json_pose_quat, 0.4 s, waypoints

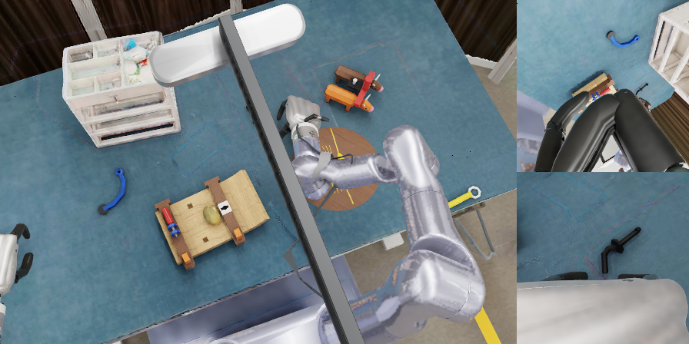R 504 -186 39, 27 60 -75, 87 -48 -7, 36, tips -14 95 117, -32 120 143, -31 74 86, -43 74 67, -58 71 57. L 356 390 215, 25 -57 -78, 86 -25 45, 28, tips 20 95 117, 44 115 141, 34 77 77, 47 83 63, 62 81 51. Camera -24 59 1262, 33 -12 -94, -35 -94 0
{"right": {"position": [0.504, -0.186, 0.039], "rotation": [0.208, -0.812, -0.464, -0.287], "gripper": 0.036, "thumb": [-0.014, 0.095, 0.117], "index": [-0.032, 0.120, 0.143], "middle": [-0.031, 0.074, 0.086], "ring": [-0.043, 0.074, 0.067], "little": [-0.058, 0.071, 0.057]}, "left": {"position": [0.356, 0.390, 0.215], "rotation": [0.324, 0.787, 0.521, -0.058], "gripper": 0.028, "thumb": [0.020, 0.095, 0.117], "index": [0.044, 0.115, 0.141], "middle": [0.034, 0.077, 0.077], "ring": [0.047, 0.083, 0.063], "little": [0.062, 0.081, 0.051]}}

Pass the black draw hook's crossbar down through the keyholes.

{"right": {"position": [0.512, -0.168, 0.017], "rotation": [0.213, -0.810, -0.467, -0.285], "gripper": 0.033, "thumb": [-0.015, 0.095, 0.117], "index": [-0.032, 0.121, 0.143]}, "left": {"position": [0.357, 0.390, 0.215], "rotation": [0.324, 0.787, 0.522, -0.058], "gripper": 0.031, "thumb": [0.020, 0.096, 0.117], "index": [0.044, 0.114, 0.141]}}
